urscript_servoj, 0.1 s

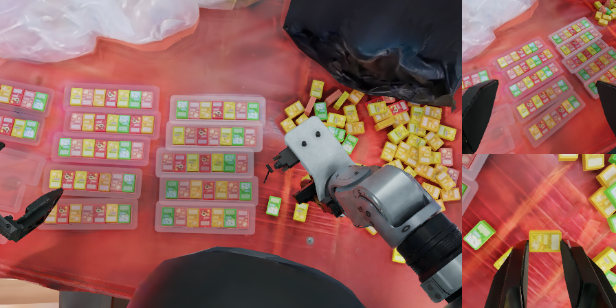R joints -57 -26 56 12 51 62 -1, 264 -44 37, 20 25 -95, 76 -65 0, 23. L joints 18 18 57 -39 -4 46 -78, 152 276 180, 74 -32 -59, -35 -93 5, 82. Camera 103 27 799, 21 6 -98, 29 -96 0
servoj([-1.0033, -0.4583, 0.9691, 0.2149, 0.8982, 1.0876, -0.0172]) # right
rq_move(182) # right
servoj([0.3178, 0.3217, 0.9976, -0.6806, -0.0649, 0.7943, -1.3533]) # left
rq_move(0) # left

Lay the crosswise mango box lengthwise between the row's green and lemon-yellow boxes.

servoj([-1.0472, -0.5202, 1.1197, 0.1368, 0.8027, 1.0019, 0.1498]) # right
rq_move(214) # right
